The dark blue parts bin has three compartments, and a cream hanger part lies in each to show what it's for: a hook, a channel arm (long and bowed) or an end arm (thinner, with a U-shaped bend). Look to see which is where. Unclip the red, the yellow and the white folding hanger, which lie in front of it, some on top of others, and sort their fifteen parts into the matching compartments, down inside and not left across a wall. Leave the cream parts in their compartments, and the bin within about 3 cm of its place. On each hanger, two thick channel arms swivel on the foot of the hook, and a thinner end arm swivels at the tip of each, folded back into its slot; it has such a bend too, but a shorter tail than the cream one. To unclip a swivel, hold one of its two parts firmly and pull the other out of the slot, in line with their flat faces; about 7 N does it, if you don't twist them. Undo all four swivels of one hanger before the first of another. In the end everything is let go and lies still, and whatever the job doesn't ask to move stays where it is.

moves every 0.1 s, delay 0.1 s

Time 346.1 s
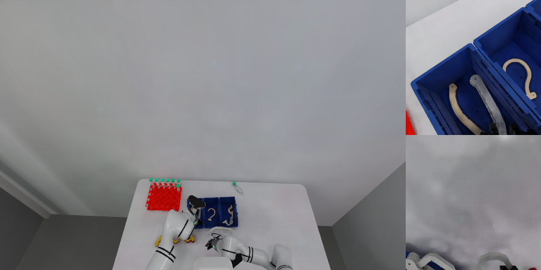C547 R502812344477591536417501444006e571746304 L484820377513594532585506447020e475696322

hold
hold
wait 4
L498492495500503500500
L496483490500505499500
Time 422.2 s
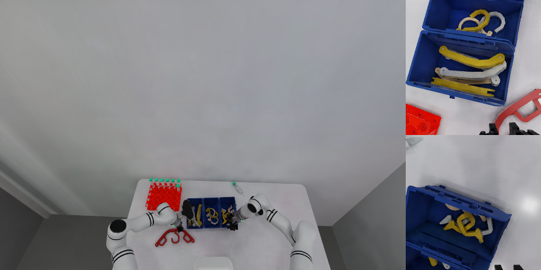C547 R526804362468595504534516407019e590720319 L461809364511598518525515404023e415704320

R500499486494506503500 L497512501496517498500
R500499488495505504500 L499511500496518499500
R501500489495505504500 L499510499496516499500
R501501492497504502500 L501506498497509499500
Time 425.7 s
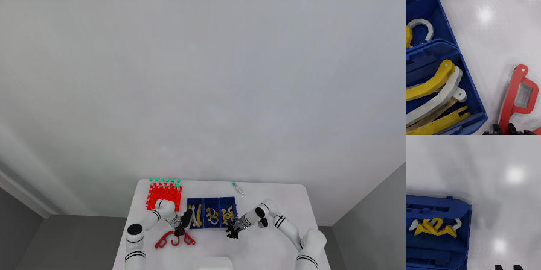C547 R525803350457590498511503401019e597724313 L463824359518598497470503405012e425717321

R492498493501507499500 L509478483501495500490
R492499492501507500500 L518480488501495500490
R493500493501507500500 L522484492501495500490
R493500494500507500500 L529487497501496500490
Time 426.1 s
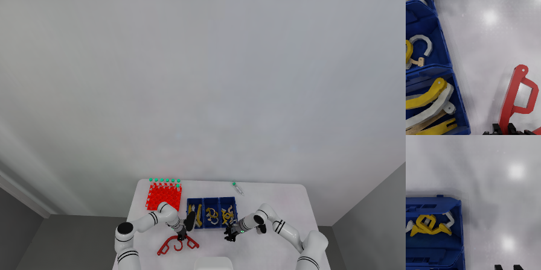C547 R522803347457590502501503400019e598724312 L468817352518598499478503403012e420711320

R492500495500506500500 L529490500501496500490
R493501495501505500500 L529493501501497500490
R494501495501505500500 L529495501500497500490
R494502497500506500500 L528497503500496500490
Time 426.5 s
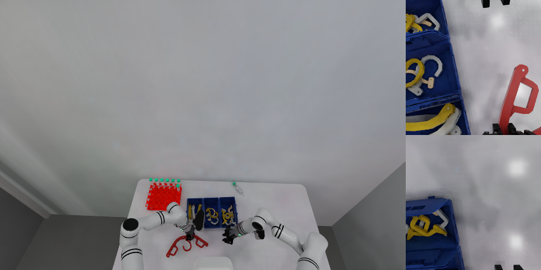C547 R519803345458591506491503400019e598726310 L480813352518598501485503401012e425709323

R494502497500506500500 L526497504500496500490
R495502497500505500500 L524498504500496500490
R496503497500505500500 L523498504500496500490
R496503498501505500500 L521499503500496501490
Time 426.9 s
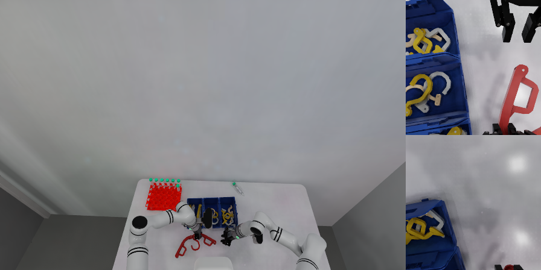C547 R517804345459591510481503402019e597728309 L491812353518598502492503400012e434710326

R496503498501505500500 L520499504501496501490
R498502499 L512499503e509505500
R498502499500503500500 L510499503500498500490e507506499
R498502499500504500500 L508501503499496500490
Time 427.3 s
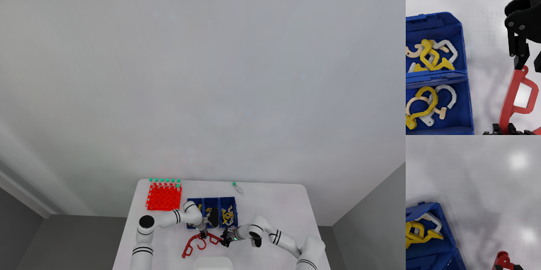C547 R516805344459590513475503403019e596730309 L497812354518598503497504400012e439710326

R498502498 L508501502
R499502499500503499500 L507500502500498500490
R499502500500504499500 L507499502500497500490
R498501499 L507499502
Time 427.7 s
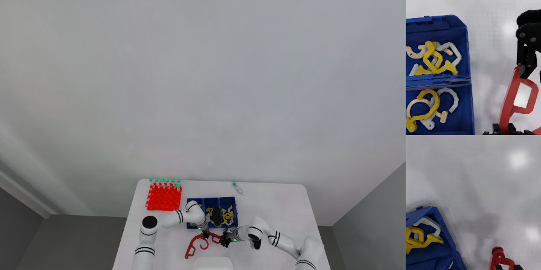C547 R516806344461591515470503405019e595731308 L500812355518598503501503400012e442711326

R498501500500502500500e497507496 L506500503500498500490
R498501500500504500500e497508495 L505500503500497500490
R497501500500504501500 L506500502
R498501500500503501500 L506499502500498500490
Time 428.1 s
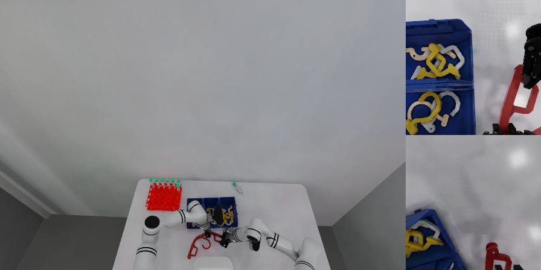C547 R515806344461591517467503406019e594733307 L502812355518598504503503400012e444712327

L504499502
L501500502
hold
hold
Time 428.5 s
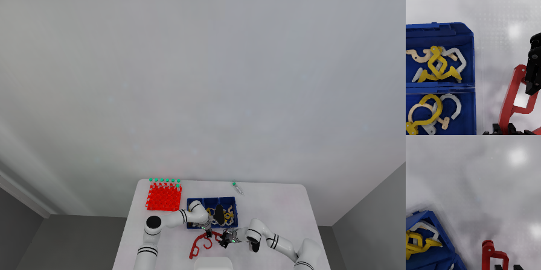C547 R515806344461591517465503406019e594734307 L503812356518598504505503400012e445712327

hold
R497505500500500499500
R495510500
R493512501
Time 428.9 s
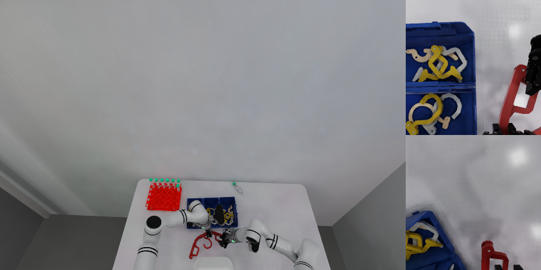C547 R515808344462591517465503406019e593734307 L503812356518598504505503400012e445712327

R493513503500500499500
R495510502500500499493
R496507501500500500493
R498504501500500500483
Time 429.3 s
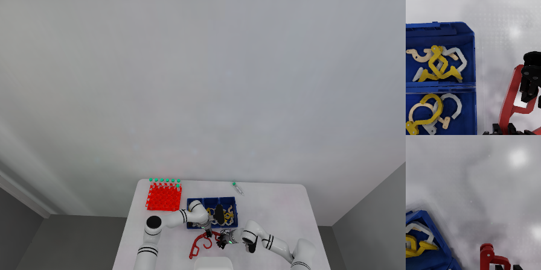C547 R512812345463591517465503407014e590736307 L503812356517598504505503400012e446712327

R500502501500499500486
R500501500500499500494
R500500500500500500494
R501500500500500500494
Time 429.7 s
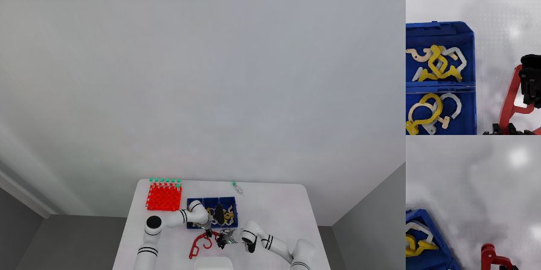C547 R512813345462591517465503406007e590737307 L503812356517598504505503400012e446712327

R501500497500498499494
R501500495500495499494
R502500492499493500494
R502500490499492500494
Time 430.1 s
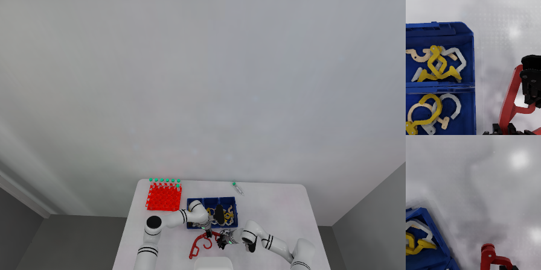C547 R513813344462591515470504405007e591736307 L503812355518598503505502400012e446712327

R501501492499495500494
R500501490499496500494e501503496 L499500502
R499501487498496500494e501504495 L499500502
R499501486498496500494 L499500502
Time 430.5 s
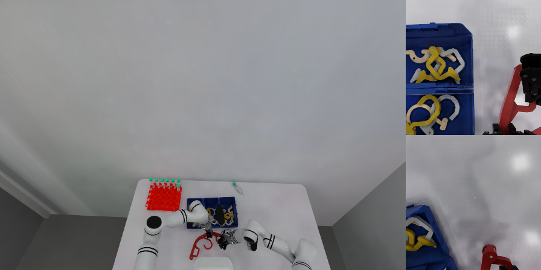C547 R514813343462591514475505403007e592736307 L503812355518598503505502400012e446712327

R498501485498496500494 L499499503
R500501489499497500494
R501501494
R502500499
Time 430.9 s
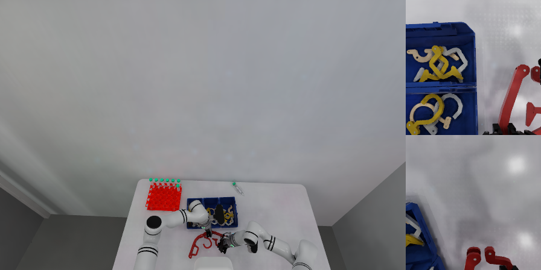C547 R513813338461591511480503402007e592736306 L503812356517598504505504400012e446712327

hold
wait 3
R502494504500503500494 L498501500500498500490
R503487508499507500494 L496502501500495500490
R505483517499510500494 L493503501500492500490
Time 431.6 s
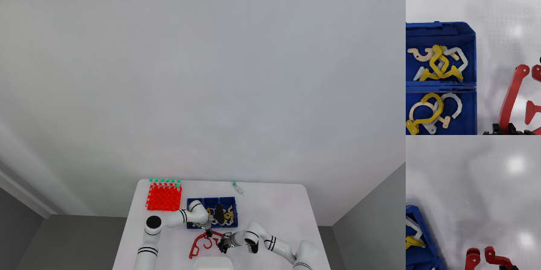C547 R514811339461592511477502403007e593736306 L503812356517598504507503400012e445711327

R507482524500511500494 L492503501500489500490
R509484530500513499494 L490502500501487500490
R510487533499513499494 L490501499501485500490
R505492522499508500494 L493500500500491500490
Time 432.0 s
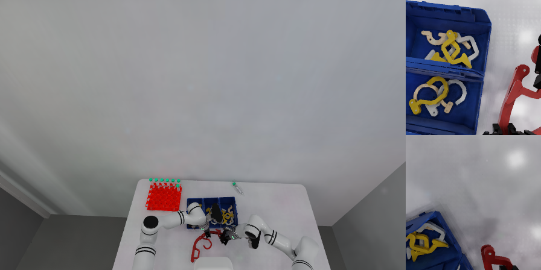C547 R517804350464592517459501409007e591733309 L499813356516598508529503404012e442711326

R506494523499508500494e491500505 L493500500500490500490
R508494528499510499494e489500507 L491500499500485500490
R507494534499511499494 L490500498500484501490
R506496532499510500494 L491499498501483500490
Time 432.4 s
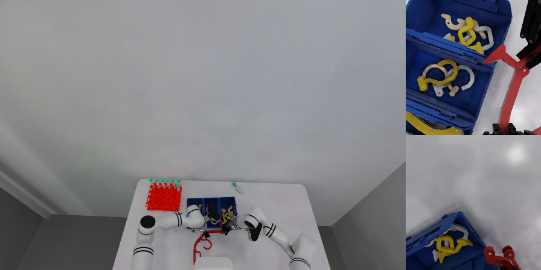C547 R520802360467592520449501414007e589732312 L496812356514598510544503410012e439710326

R506499531499509500494 L492499497501483500490
R505502529499507500494 L492500498500483500490
R504504527500506500494 L494500499500483501490
R504505525500505500494 L495500498500483501490
